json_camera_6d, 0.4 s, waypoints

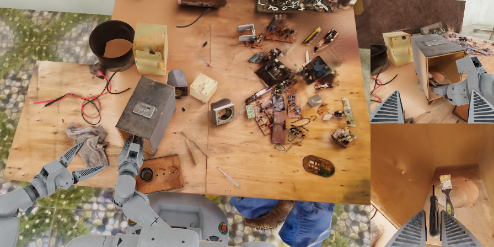R -225 66 1411, 0 -57 82, 95 25 18, 26. L -359 124 1209, 63 -43 65, 71 65 -25, 119. Camera 1407, 1 -36 -93
{"right": {"position": [-0.225, 0.066, 1.411], "rotation": [0.305, -0.784, -0.541, 0.952, 0.249, 0.175], "gripper": 0.026}, "left": {"position": [-0.359, 0.124, 1.209], "rotation": [0.315, -0.621, -0.718, 0.714, 0.654, -0.252], "gripper": 0.119}}

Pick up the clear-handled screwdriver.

{"right": {"position": [-0.220, 0.100, 1.371], "rotation": [0.238, -0.813, -0.532, 0.968, 0.157, 0.194], "gripper": 0.028}, "left": {"position": [-0.359, 0.124, 1.209], "rotation": [0.315, -0.622, -0.717, 0.714, 0.653, -0.252], "gripper": 0.119}}
